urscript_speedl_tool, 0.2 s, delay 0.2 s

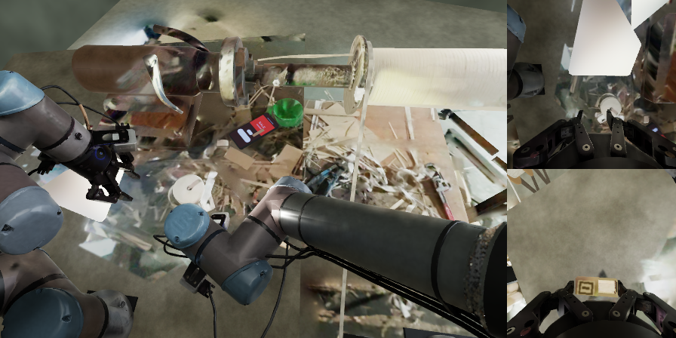R -112 749 122, 11 99 -7, -84 13 53, 88. L -330 570 278, 17 98 -3, 14 0 99, 51. Camera 759, -6 87 48, 100 7 0

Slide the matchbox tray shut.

speedl(in_tool([-0.001, 0.002, 0.000, -0.04, -0.01, 0.02]), a=5) # right
rq_move(2) # right
speedl(in_tool([0.000, 0.000, 0.000, 0.00, 0.00, 0.00]), a=5) # left
rq_move(106) # left
